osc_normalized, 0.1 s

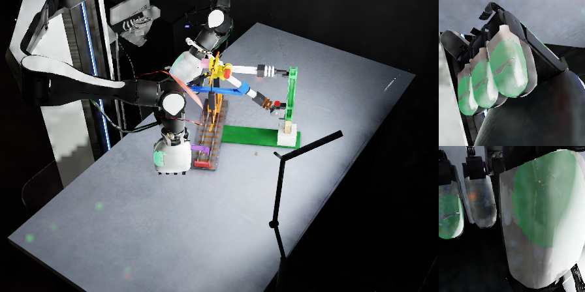R 362 -115 85, -8 79 -61, -19 59 79, 11, tips 34 90 71, 35 54 74, 22 75 8, 38 73 -4, 53 71 -16. L 186 157 49, -57 33 -76, -10 -94 -33, 33, tips 26 -103 79, 26 -43 81, 19 -74 16, 36 -73 4, 52 -73 -7. Camera 999 -866 1044, -40 59 -70, 83 56 0

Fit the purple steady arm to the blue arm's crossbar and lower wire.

[-0.059, 0.052, 0.007, 0.039, 0.100, -0.038, 1.00, 0.000, 0.000, 0.000, 0.000, 0.000, 0.000, 0.000, 0.000, 0.000, 0.000, 0.000, 0.000, 0.000, 0.000, 0.000, 0.000, 0.000, 0.000, 0.000, 0.000, 0.000, 0.17, 0.000, 0.000, 0.000, 0.000, 0.000, 0.000, 0.000, 0.000, 0.000, 0.000, 0.000, 0.000, 0.000, 0.000, 0.000]
